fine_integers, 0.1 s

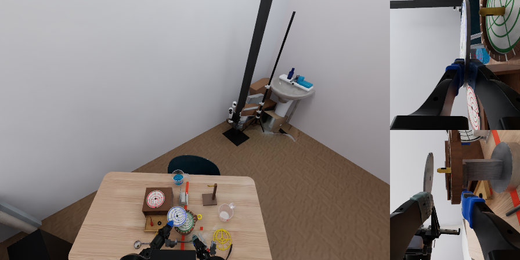R 184 -69 124, 85 52 -7, -6 -4 -100, 35. L 244 60 169, 87 -48 -15, -12 10 -99, 4. Camera -54 -70 1204, 71 1 -71, 2 -100 1
18442,-6864,12359,-14874,8290,-7727,3491,24448,6021,16916,-9864,17159,-14472,382

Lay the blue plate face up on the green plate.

18436,-6868,12330,-14885,8291,-7720,3564,23756,3859,17333,-9362,17908,-14809,0
